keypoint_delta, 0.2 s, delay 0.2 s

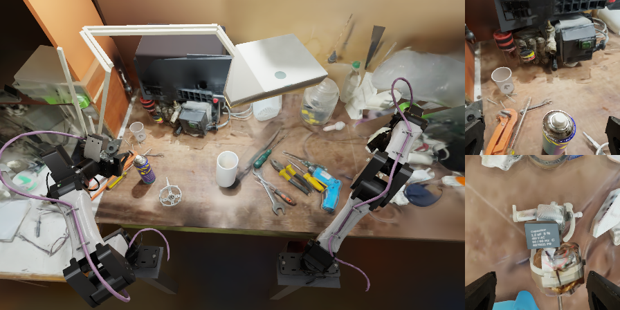R 572 823 537, 19 97 14, 60 0 -80, 65. L -386 713 481, 32 40 86, 93 2 -36, 89. Camera 986, 1 84 55, 100 -1 0

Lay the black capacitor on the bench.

R500500500502500496497500503 L502497497504500498496499502
